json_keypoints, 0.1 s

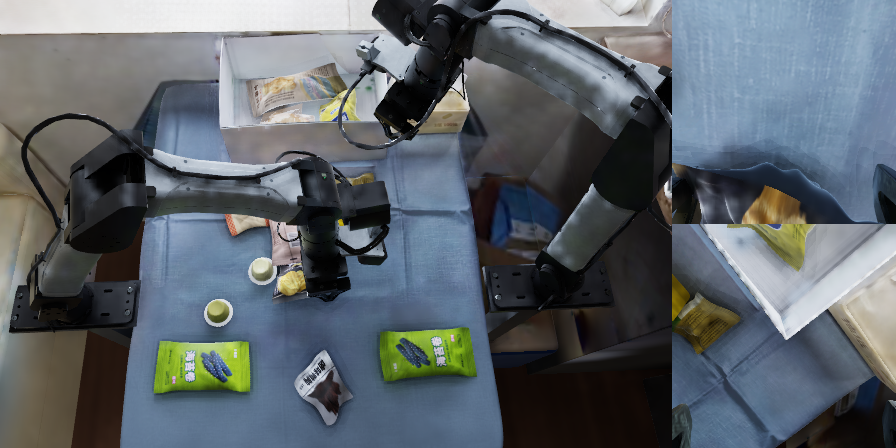R 245 -160 173, 13 13 -98, 79 -61 3, 94. L 33 -20 21, -19 -3 -98, -97 -13 19, 85. Camera -225 -27 860, 38 -2 -92, -4 -100 0
{"right": {"points": [228.9, -175.7, 291.0, 199.7, -125.5, 171.4, 290.5, -194.9, 174.7]}, "left": {"points": [55.3, -15.7, 139.3, -18.2, -26.4, 31.4, 83.9, -12.7, 11.5]}}

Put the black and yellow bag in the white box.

{"right": {"points": [205.2, -228.0, 273.2, 155.2, -212.2, 151.1, 266.9, -236.7, 155.8]}, "left": {"points": [46.7, -17.0, 139.6, -27.7, -26.7, 32.9, 71.7, -13.6, 11.6]}}
